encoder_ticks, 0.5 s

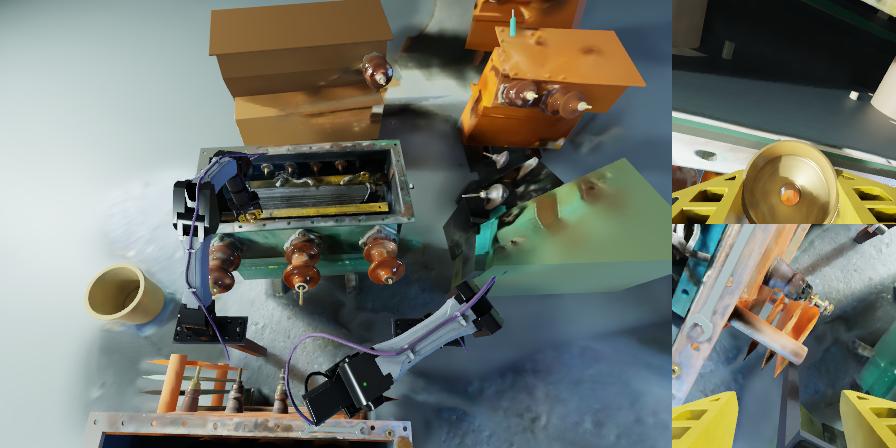R joints 120 90 80 -74 -2 -3, -151 -71 938, -8 8 -99, 84 54 -2, 52. L joints -6 140 110 -78 10 -29, 387 257 769, -32 -15 -94, 43 -90 0, 37. Camera -145 -42 1767, 45 0 -89, 1 -100 1
3408,3071,2961,1203,2027,2015,52,1983,3641,3303,1158,2165,1713,37

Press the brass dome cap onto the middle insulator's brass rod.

3599,3099,2934,1208,2043,2037,46,1988,3661,3307,1103,2196,1728,26
